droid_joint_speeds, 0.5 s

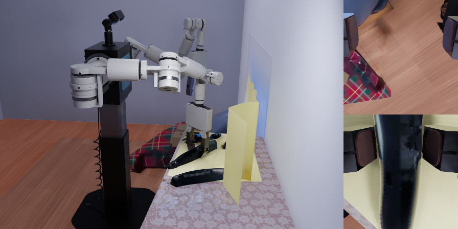R joints -1 96 148 50 -69 66 4, 480 -72 18, -1 0 -100, 73 -69 -1, 48. L joints -149 -74 113 -106 -69 148 -23, 443 432 218, -8 -4 -100, -64 -77 8, 102. Camera 523 -1774 866, -10 93 -34, 99 11 0

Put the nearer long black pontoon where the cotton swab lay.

[-0.01, 0.01, 0.01, -0.02, 0.00, 0.01, -0.02, 0.23, 0.00, 0.00, 0.00, 0.00, 0.00, 0.00, 0.00, 0.00]
